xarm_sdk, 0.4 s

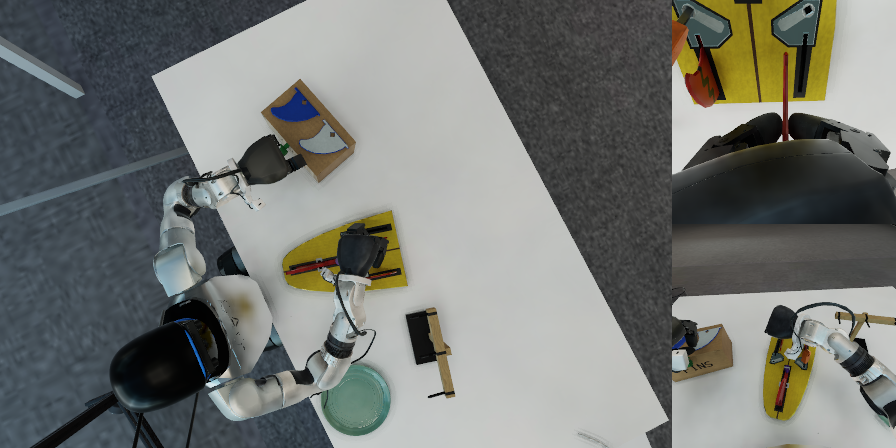R 368 28 130, 41 -3 -91, 19 98 6, 2, tips -20 77 118, -20 95 119, -53 48 55. L 266 255 196, 29 -7 -96, 94 -19 29, 0, tips 20 79 117, 25 96 115, 58 47 55. Camera 298 64 1049, 2 4 -100, 92 -40 0
right.set_servo_cartesian([368.1, 28.1, 129.7, 176.4, 24.1, 167.4])
right.set_gripper_position(21)
right.move_thumb(-20.1, 76.9, 118.4)
right.move_index(-20.3, 95.1, 119.3)
right.move_middle(-53.4, 47.6, 54.9)
left.set_servo_cartesian([266.0, 255.4, 195.6, 162.9, 0.4, 78.4])
left.set_gripper_position(0)
left.move_thumb(20.1, 78.8, 116.9)
left.move_index(24.9, 95.7, 114.7)
left.move_middle(58.0, 47.0, 55.3)

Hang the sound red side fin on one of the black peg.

right.set_servo_cartesian([337.4, -9.4, 163.2, 164.3, 25.5, 164.7])
right.set_gripper_position(0)
right.move_index(-20.3, 95.3, 119.4)
left.set_servo_cartesian([265.9, 255.2, 195.4, 162.8, 0.4, 78.5])
left.move_thumb(20.1, 78.9, 116.8)
